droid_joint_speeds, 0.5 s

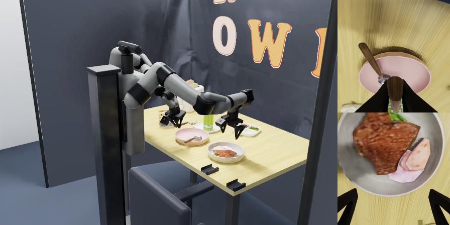R joints -39 54 -27 -87 -46 -87 -65, 470 -279 121, -1 8 -100, -11 99 8, 89. L joints -71 31 -97 -135 -48 31 -80, 305 -43 126, 26 5 -96, -27 96 -2, 16. Torso joints 560. Base. Camera -734 -1448 843, 54 77 -34, 82 -57 0

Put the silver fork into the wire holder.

[0.00, 0.00, 0.00, 0.00, 0.00, 0.00, 0.00, 0.01, -0.02, 0.31, 0.17, -0.17, 0.24, -0.07, 0.09, 1.00, 0.000, 0.000, 0.000, -0.002]
